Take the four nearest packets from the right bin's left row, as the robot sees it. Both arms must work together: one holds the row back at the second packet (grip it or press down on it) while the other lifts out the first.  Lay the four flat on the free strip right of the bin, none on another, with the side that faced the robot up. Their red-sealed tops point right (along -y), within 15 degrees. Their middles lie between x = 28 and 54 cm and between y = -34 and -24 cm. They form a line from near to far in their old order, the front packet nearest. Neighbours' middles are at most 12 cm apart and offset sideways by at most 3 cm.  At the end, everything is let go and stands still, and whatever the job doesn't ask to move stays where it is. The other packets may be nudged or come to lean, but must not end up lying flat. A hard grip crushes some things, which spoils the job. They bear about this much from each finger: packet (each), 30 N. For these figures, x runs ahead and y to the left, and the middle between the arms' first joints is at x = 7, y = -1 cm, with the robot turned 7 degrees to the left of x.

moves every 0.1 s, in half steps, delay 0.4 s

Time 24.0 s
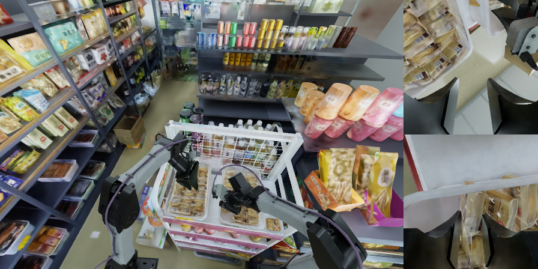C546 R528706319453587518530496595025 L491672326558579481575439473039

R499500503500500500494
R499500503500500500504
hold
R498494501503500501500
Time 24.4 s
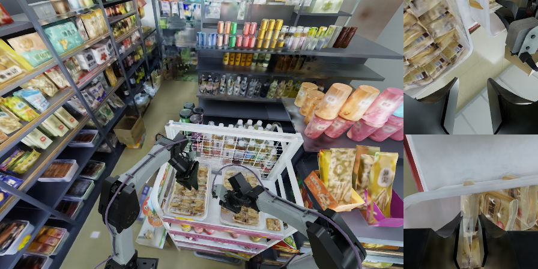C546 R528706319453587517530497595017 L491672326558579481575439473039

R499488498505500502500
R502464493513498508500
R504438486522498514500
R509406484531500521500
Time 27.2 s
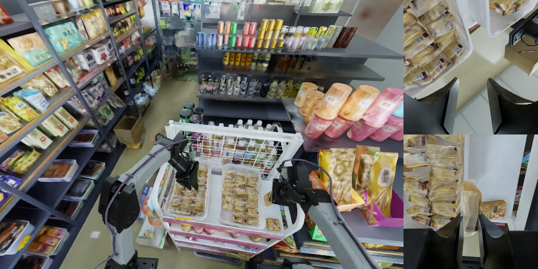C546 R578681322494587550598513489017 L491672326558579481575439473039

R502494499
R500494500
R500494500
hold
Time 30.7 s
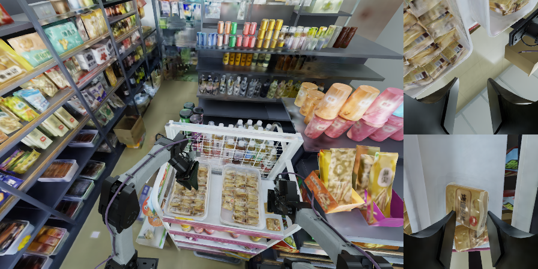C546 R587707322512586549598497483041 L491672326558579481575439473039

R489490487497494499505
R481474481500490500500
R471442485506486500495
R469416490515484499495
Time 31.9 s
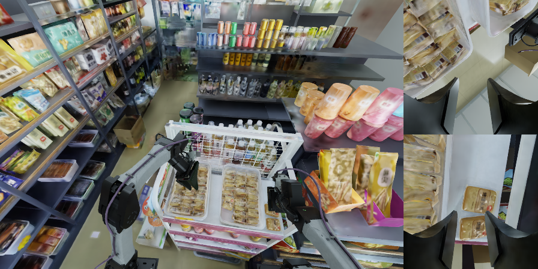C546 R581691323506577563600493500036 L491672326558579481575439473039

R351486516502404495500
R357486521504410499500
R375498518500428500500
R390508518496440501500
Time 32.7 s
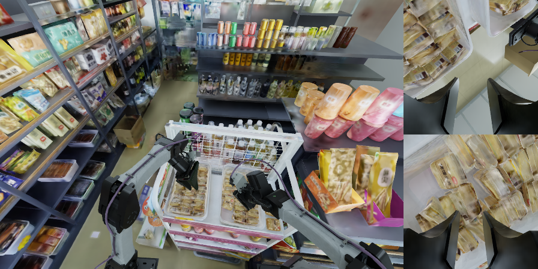C546 R544693325466583545563485576031 L491672326558579481575439473039

R468488505501490508500
R470484504501490510500
R470484504501492510500
R471484502501492510500
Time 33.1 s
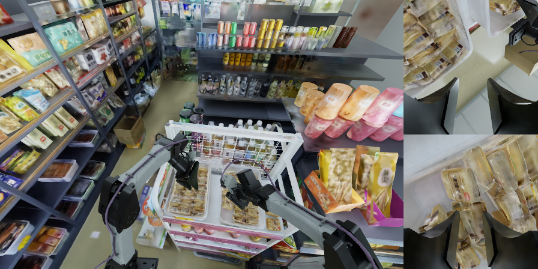C546 R538699326465587536554488583031 L491672326558579481575439473039

R471484502501492510500
R473484501499492509500
R475484502501494508500
R484490502500496506500
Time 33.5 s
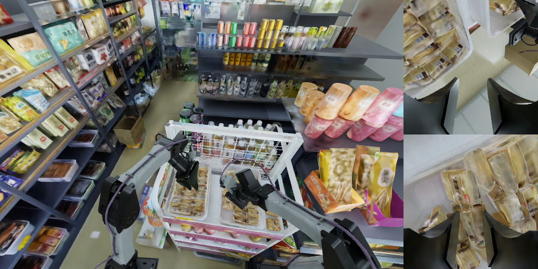C546 R538699326465586536554488583031 L491672326558579481575439473039

R494500496
R499502496
hold
R502504499
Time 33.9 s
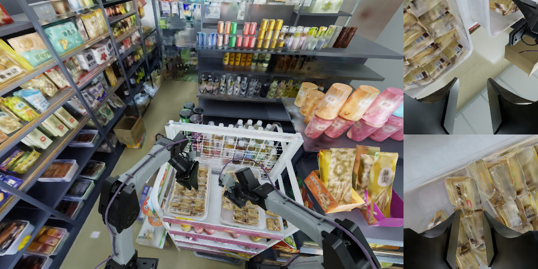C546 R535697327461585536552489585031 L491672326558579481575439473039

R502504499
R502502499
hold
hold
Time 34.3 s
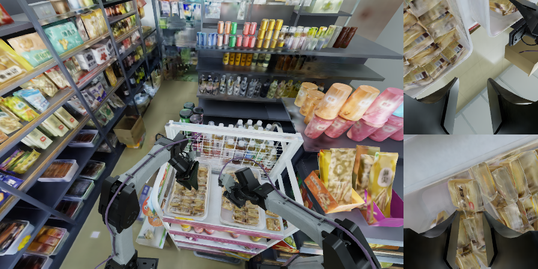C546 R534697327459584535551490585031 L491672326558579481575439473039

R500506500497500497500
R498512501
R495524504492498494500
R491530505491498493500
R486534507489498493500
R484536503489496493500
R484526497492496494500
R484518491494494496500
R487506488499494498494
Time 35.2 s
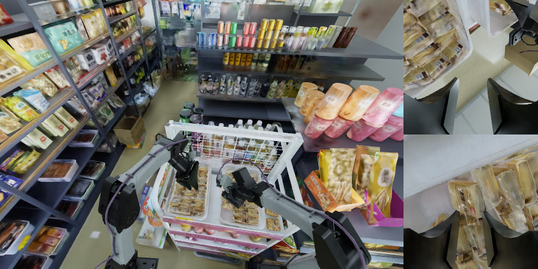C546 R533702327462588529550493586031 L491672326558579481575439473039

R489500487499494498494
R495498493500498500488
R501500496500498500488
R503498497500500500488
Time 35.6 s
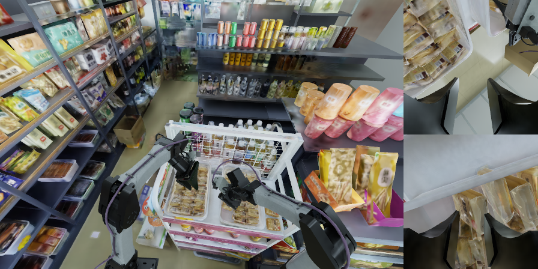C546 R531706326463590525548495588030 L491672326558579481575439473039

R503500497499500498492
R503498497502500499494
R503496497502500499494
R502476495507500502504
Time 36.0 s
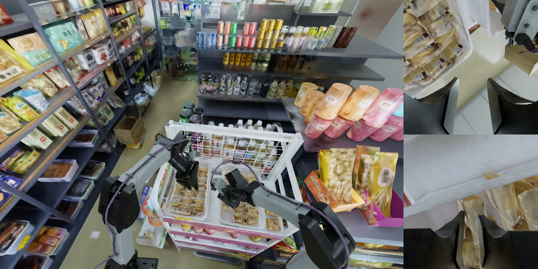C546 R529706325463590524546496589018 L491672326558579481575439473039

R502458493513500506500
R507426489521500512500
R511402483529500517500
R521394480530504519500
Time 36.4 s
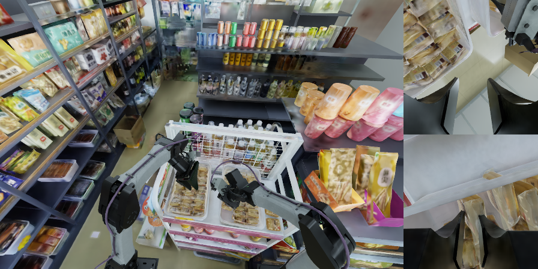C546 R529706325463590524546496589017 L491672326558579481575439473039

R527398476528508520500
R546418480517524517500
R566438483503538516500
R591470494485558512500
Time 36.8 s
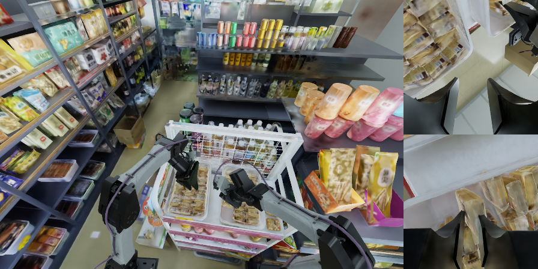C546 R529695324456583534546489588017 L491672326558579481575439473039

R611494503472574510500
R627506511463590509500
R634502519460600512500
R638492530462604513500
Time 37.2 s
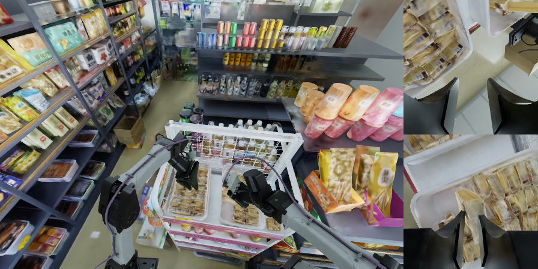C546 R533679323450572548554483582017 L491672326558579481575439473039

R637494535462606513500
R630506531463598511500
R622512527463590509500
R603514523470572506500
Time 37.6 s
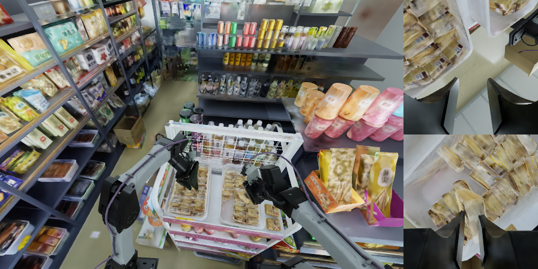C546 R555678329469579554587501549017 L491672326558579481575439473039

R589512519476558504500
R562508508484538502500
R542504500489526500500
R525502493491518499500
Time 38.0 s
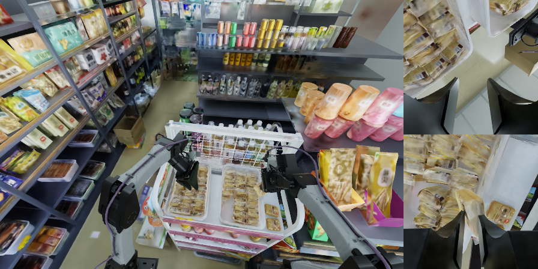C546 R572679336486585551599511510017 L491672326558579481575439473039

R520500491493514498500
R518500491495512498500
R519500493494512496500
R519500493494512496500
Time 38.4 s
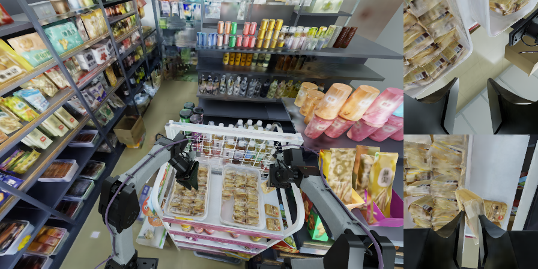C546 R580681339492588547599513493017 L491672326558579481575439473039

R519500493495512498500
R516500492495510498500
R511500494497506497500
R505500496
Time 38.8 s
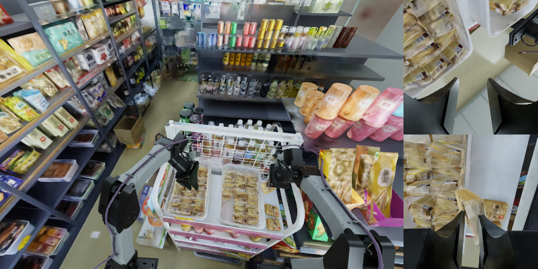C546 R580681339492588546599513491017 L491672326558579481575439473039

hold
hold
hold
hold
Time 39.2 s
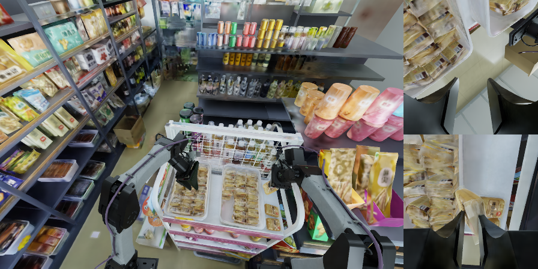C546 R582681338495589545598512487017 L491672326558579481575439473039

R500494532517498500500
R503490563534498499500
R502508567537498498500
R502532554534498499500
R500564523521498499500
R498580507513498500500
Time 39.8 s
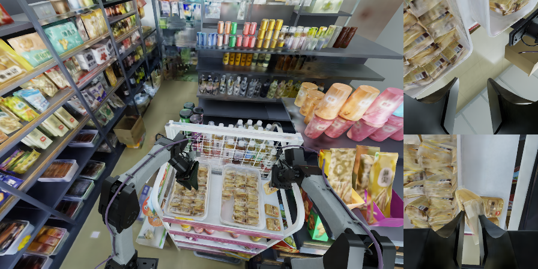C546 R583680339496589546598512487017 L491672326558579481575439473039

R496590489503498501500
R496596478492498501500
R495586480488498502500
R497574484488498502500
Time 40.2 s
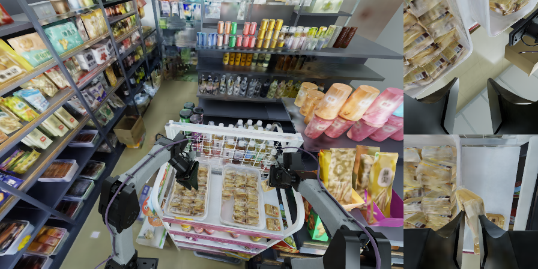C546 R583689343496585553598512488017 L491672326558579481575439473039

R499546496494498500506
R499528503
R508516506504498494514
R517510507506498487505
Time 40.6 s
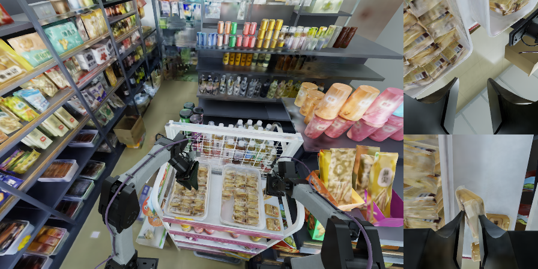C546 R583702338496589546598511487017 L491672326558579481575439473039

R529512503505498479511
R536516500505498473505
R538522493501496474509
R534530488498494475500
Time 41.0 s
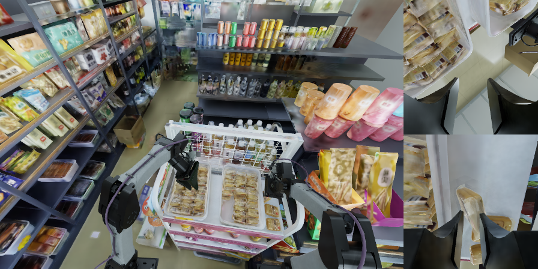C546 R583705338497590544598510486027 L491672326558579481575439473039

R526528489496494482505
R518530490496496489500
R512524492497496492506
R506520492498496494505
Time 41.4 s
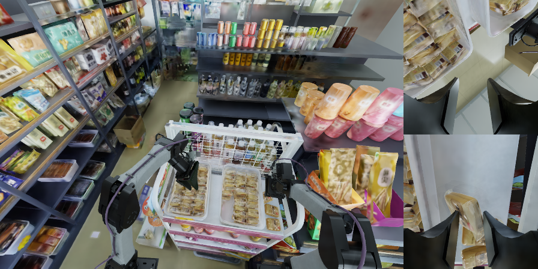C546 R588706338506589544599501484033 L491672326558579481575439473039

R506518492501494496500
R504516492501494496500
R504516492499494496500
R502516495
